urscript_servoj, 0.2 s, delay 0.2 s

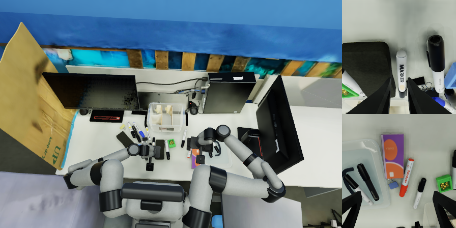R joints -18 82 -15 -141 -19 -47 -85, 311 -192 181, 0 1 -100, 4 100 1, 89. L joints -13 56 -49 -137 -82 -29 -75, 336 70 43, 34 -1 -94, 1 100 -1, 20. Camera -107 -45 1202, 53 1 -85, 5 -100 2
servoj([-0.3073, 1.4384, -0.2598, -2.4695, -0.3385, -0.8278, -1.4770]) # right
rq_move(2) # right
servoj([-0.2307, 0.9725, -0.8541, -2.3958, -1.4239, -0.5101, -1.3176]) # left
rq_move(198) # left

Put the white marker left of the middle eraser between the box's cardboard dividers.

servoj([-0.2364, 0.9732, -0.8559, -2.3936, -1.4284, -0.5064, -1.3179]) # left
rq_move(195) # left
